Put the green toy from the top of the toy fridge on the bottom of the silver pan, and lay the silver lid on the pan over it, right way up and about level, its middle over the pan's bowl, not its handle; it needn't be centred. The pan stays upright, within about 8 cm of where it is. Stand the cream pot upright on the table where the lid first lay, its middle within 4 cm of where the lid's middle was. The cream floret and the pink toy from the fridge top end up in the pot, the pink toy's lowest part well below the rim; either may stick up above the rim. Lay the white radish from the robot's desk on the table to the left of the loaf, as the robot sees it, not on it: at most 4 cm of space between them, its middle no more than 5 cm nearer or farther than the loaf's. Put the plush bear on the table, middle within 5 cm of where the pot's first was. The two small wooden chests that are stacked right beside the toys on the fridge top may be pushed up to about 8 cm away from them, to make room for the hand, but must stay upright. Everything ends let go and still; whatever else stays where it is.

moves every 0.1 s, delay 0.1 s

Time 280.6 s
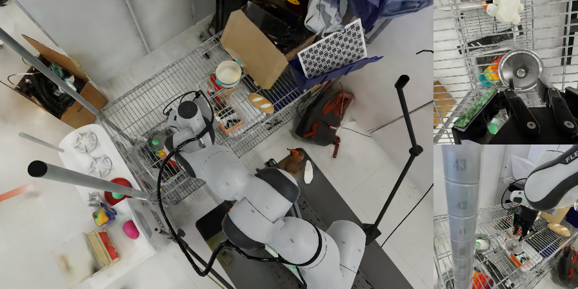C577 R474813335496600503551504414041e528680251

R499501502
R499501503
R499501502
R499501502
R499501502
R499501502
R499501502
R499501502
R498512502
R497520502
R497526503
R497528503
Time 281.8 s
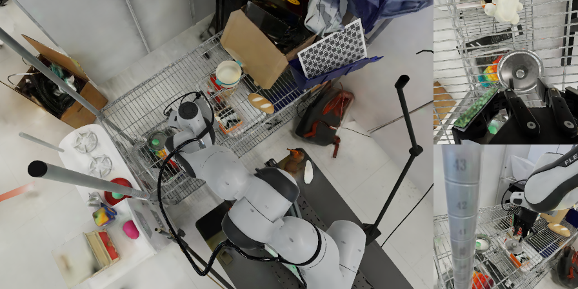C577 R475815334496600503550504414041e528681251

R497526504
R497521504
R496516504
R496514504
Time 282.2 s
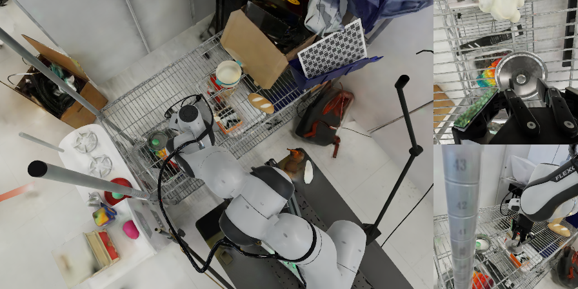C577 R475822334497600503550504414041e526685253

R496513504
R497513504
R497513504
R498511503
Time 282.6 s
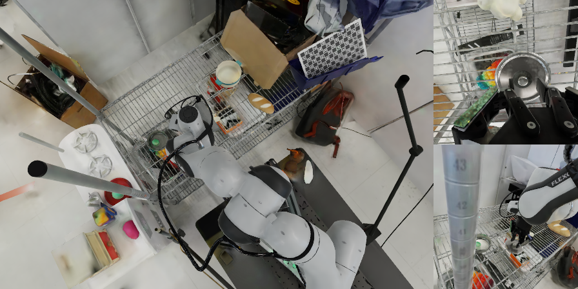C577 R474824335497600503550504414041e526688254

R498508503
R498506503500499500460
R497504503500499500460
R497504502500500500462
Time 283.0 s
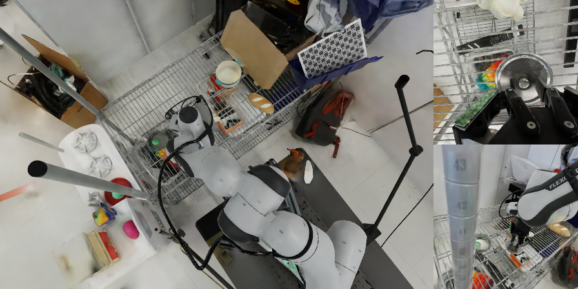C577 R474826335497600503551504414034e525689254

R498504502500500500472
R499503501500500500482
R500503500500500500483
R501503499500500500484
